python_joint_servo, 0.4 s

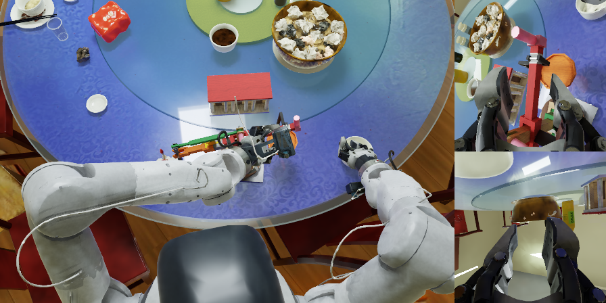R joints -113 78 61 -122 -122 22 24, 468 -367 144, 76 17 -62, -14 99 10, 29. L joints -47 -80 35 -113 -17 25 -4, 437 -139 271, 62 -66 -43, -76 -35 -55, 45. Camera 58 -22 1139, 36 1 -93, 1 -100 -1
right.servo_j([-1.970, 1.354, 1.070, -2.125, -2.121, 0.378, 0.418])
right.gripper.move(0.029)
left.servo_j([-0.825, -1.392, 0.612, -1.968, -0.291, 0.429, -0.075])
left.gripper.move(0.045)

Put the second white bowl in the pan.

right.servo_j([-2.073, 1.345, 1.025, -2.054, -2.295, 0.391, 0.423])
right.gripper.move(0.030)
left.gripper.move(0.046)
